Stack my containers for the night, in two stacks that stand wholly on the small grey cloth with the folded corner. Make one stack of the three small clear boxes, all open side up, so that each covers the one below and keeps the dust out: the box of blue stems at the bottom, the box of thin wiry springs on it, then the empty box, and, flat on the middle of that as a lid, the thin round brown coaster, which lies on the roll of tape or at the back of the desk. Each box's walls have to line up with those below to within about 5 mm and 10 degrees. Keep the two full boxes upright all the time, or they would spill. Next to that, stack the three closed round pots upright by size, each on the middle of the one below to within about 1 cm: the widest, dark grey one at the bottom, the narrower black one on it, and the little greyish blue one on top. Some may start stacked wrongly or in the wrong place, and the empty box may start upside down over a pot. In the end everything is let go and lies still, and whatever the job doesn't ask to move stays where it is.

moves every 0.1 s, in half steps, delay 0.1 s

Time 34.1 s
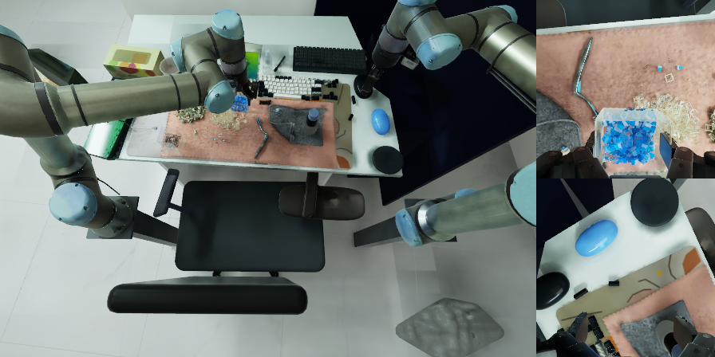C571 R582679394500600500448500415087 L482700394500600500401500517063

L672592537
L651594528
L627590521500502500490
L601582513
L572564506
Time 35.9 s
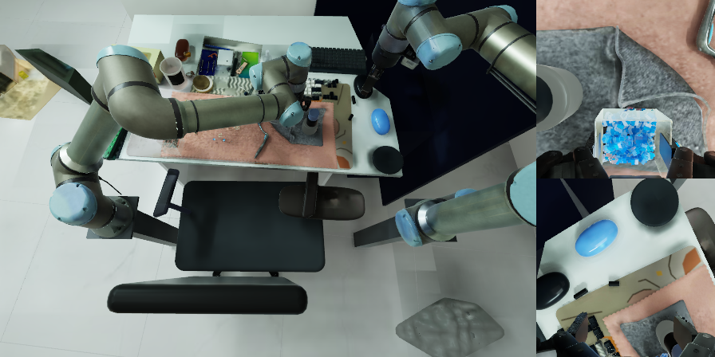C571 R582679394500600500448500415087 L522730401500600500401500516063

L498508500500500500517
L498506500500500500517
L498504500500500500511
L500490500
L500480500
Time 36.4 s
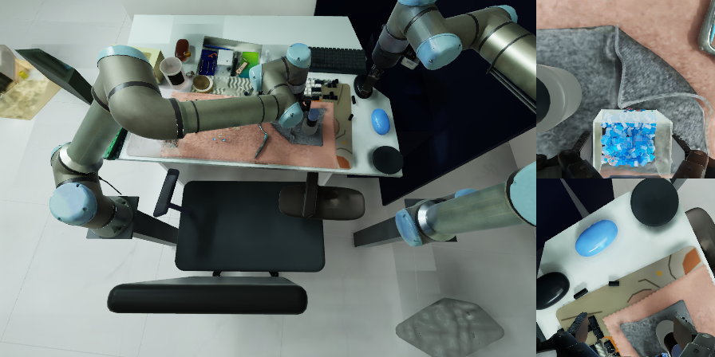C571 R582679394500600500448500415087 L522731401500600500401500516080

L500470500
L502466500
L502466500
L502466500
L502466500500500500508
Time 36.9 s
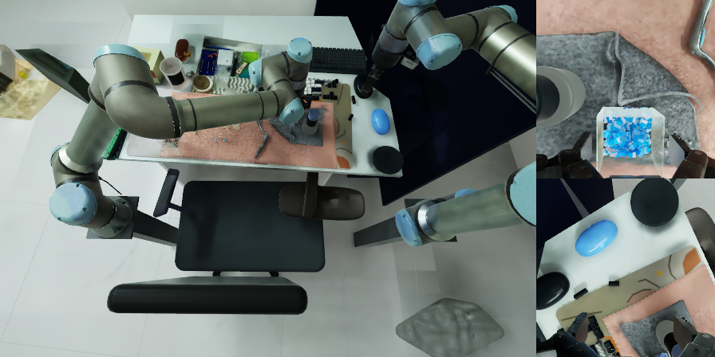C571 R582679394500600500448500415087 L522725401500600500401500516080

L500466500500500500508
L502476500500500500507
L500488500
L502496500
hold
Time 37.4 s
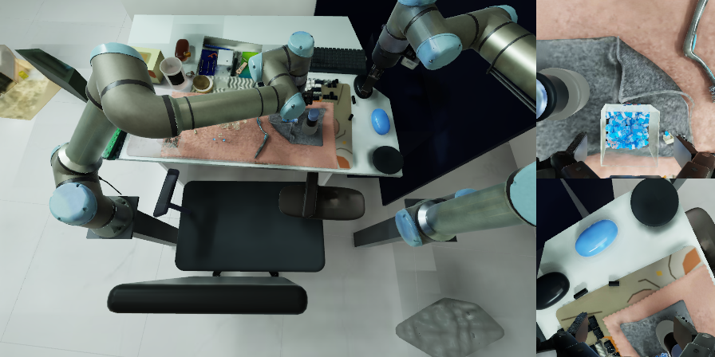C571 R582679394500600500448500415087 L522721401500600500401500516088

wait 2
L494492500
L476480499
L448464495
L418448494
L390436488500502500500
L365428481
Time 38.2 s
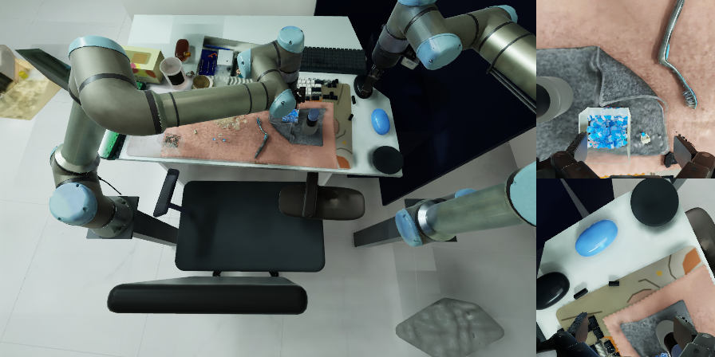C571 R582679394500600500448500415087 L509712399499600500401499516088

L341430472500504500500
L324434461
L308446452
L299460444500502498500
L293476437
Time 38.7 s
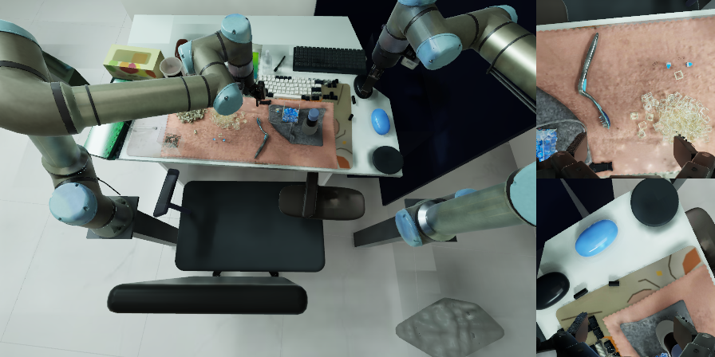C571 R582679394500600500448500415087 L468699390499600500402499518088

L295492431500504498500
L301508428
L315524428
L333532431500502500500
L357538439
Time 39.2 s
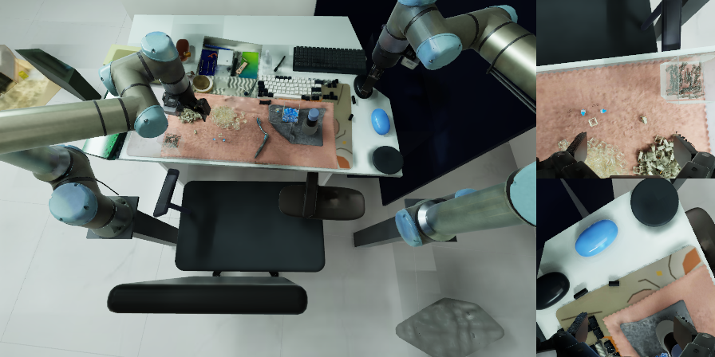C571 R582679394500600500448500415087 L424701373500600500402500520088

L385536448
L414532462
L447520477
L476510491
L494504498
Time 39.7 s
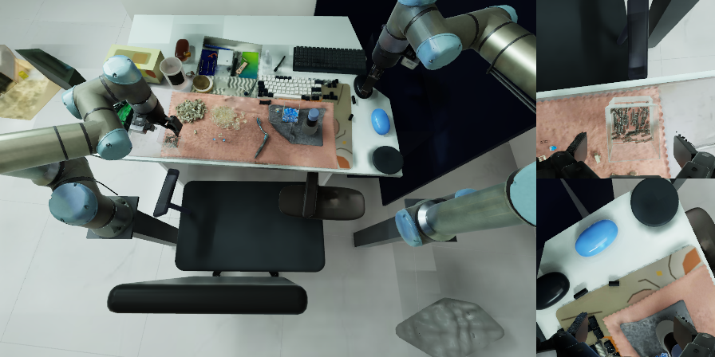C571 R582679394500600500448500415087 L405707365500600500402500521088

hold
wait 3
L498510498500496500500
L496520498500492500500
L496526498500490500500
L498526500500492500500
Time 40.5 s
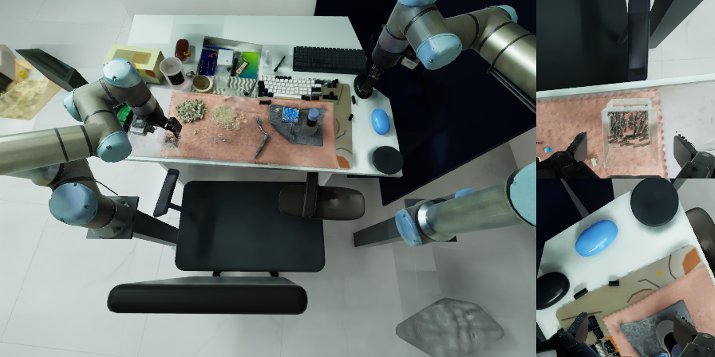C571 R582679394500600500448500415087 L405710365500600500401500517088

L498526500
L498526500
L500518500
L500516500
L500516500
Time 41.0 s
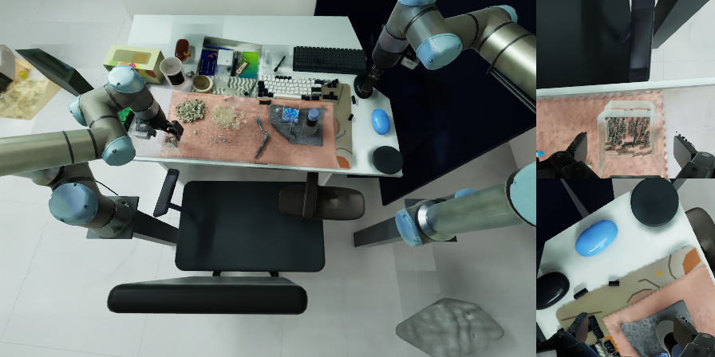C571 R582679394500600500448500415087 L405715365500600500401500515088

L498518500
L500514500500500502460
L500512500500500502460
L500508500500500500460
L500504500500500500460
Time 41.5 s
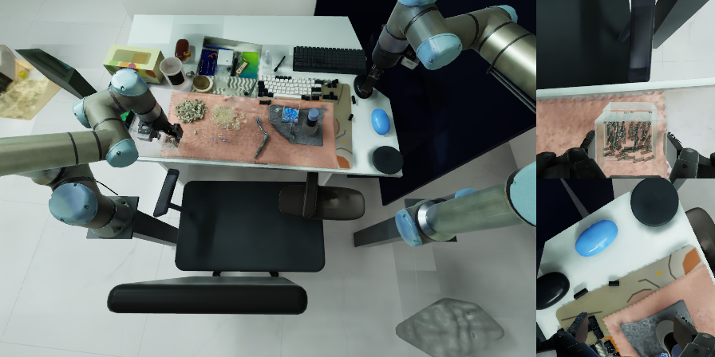C571 R582679394500600500448500415087 L405718365500600500401500515060

L498498500500500500460
L498498500500500500460
L498486500500500500460
L500476500
L502466500
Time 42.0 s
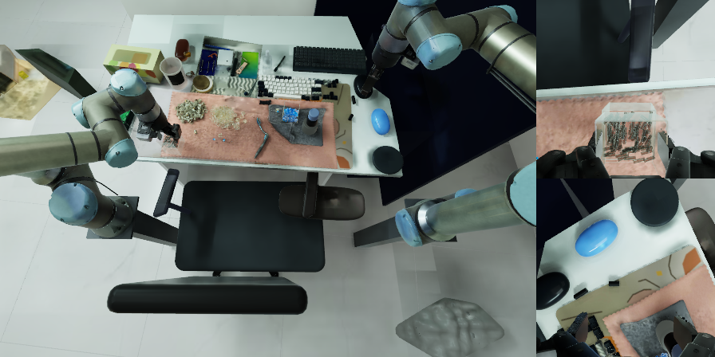C571 R582679394500600500448500415087 L404716365500600500401500515060

L502466500
L502478502
L502490502
hold
hold
